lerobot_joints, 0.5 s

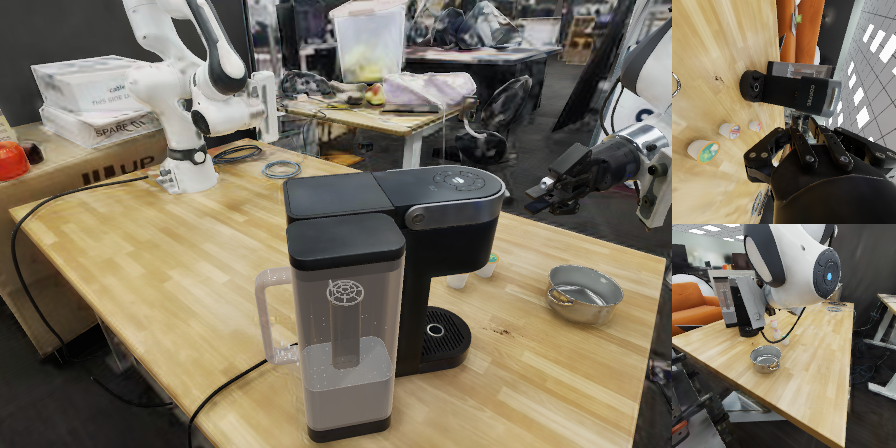R joints -20 17 -9 -134 76 98 -70, 497 2 234, 32 90 -29, -2 31 95, 27. Camera 261 594 515, 69 -53 -50, -62 -79 -2
{"j1.pos": -20.1, "j2.pos": 17.5, "j3.pos": -8.7, "j4.pos": -133.5, "j5.pos": 75.6, "j6.pos": 98.0, "j7.pos": -70.0, "grip.pos": 31}

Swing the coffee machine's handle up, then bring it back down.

{"j1.pos": -22.4, "j2.pos": 10.5, "j3.pos": -7.9, "j4.pos": -148.2, "j5.pos": 88.8, "j6.pos": 87.9, "j7.pos": -69.8, "grip.pos": 31}
